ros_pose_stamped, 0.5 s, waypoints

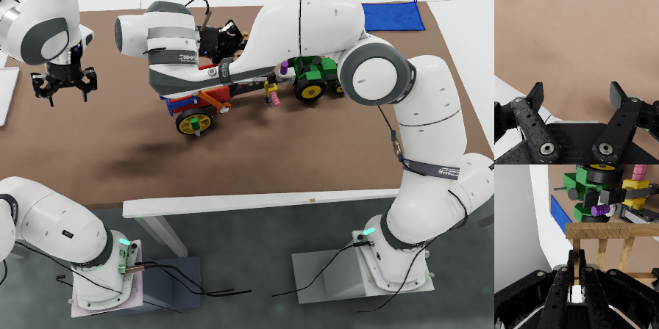R 462 -17 238, 38 -78 -49, -13 48 -87, 7. L 339 459 184, -9 33 -94, 39 -86 -34, 78. Camera -235 17 914, 44 -3 -90, -6 -100 0
right_pose: {position: {x: 0.4620, y: -0.0173, z: 0.2381}, orientation: {x: -0.154, y: 0.849, z: -0.487, w: 0.138}}
right_gripper: {position: 0.0074}
left_pose: {position: {x: 0.3393, y: 0.4589, z: 0.1844}, orientation: {x: -0.963, y: -0.206, z: 0.012, w: 0.172}}
left_gripper: {position: 0.0776}

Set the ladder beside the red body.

right_pose: {position: {x: 0.4622, y: -0.0142, z: 0.2333}, orientation: {x: -0.149, y: 0.850, z: -0.485, w: 0.142}}
right_gripper: {position: 0.0001}
left_pose: {position: {x: 0.3393, y: 0.4590, z: 0.1844}, orientation: {x: -0.963, y: -0.205, z: 0.012, w: 0.172}}
left_gripper: {position: 0.0782}
